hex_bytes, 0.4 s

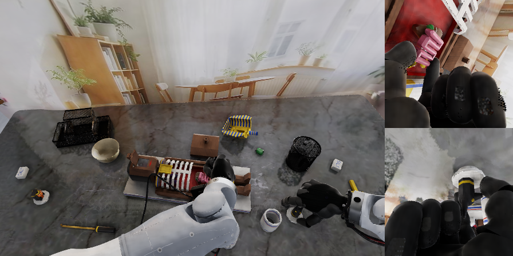R 293 684 261, -43 87 -23, 44 -2 -90, 36, tips -20 -127 217, -5 -166 202, -6 -114 116, 1 -118 100, 4 -112 83. L 45 657 361, -31 94 17, 26 -8 96, 27, tips -15 149 195, -5 175 187, -14 134 98, -5 130 90, 3 129 80. Camera 711, -1 75 66, 100 2 0

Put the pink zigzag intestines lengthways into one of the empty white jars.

80080080080080080095C8008008008008008008008008008008008008008008007F87FE7FC813807805FFF800800800800800800800800800800800800800800800
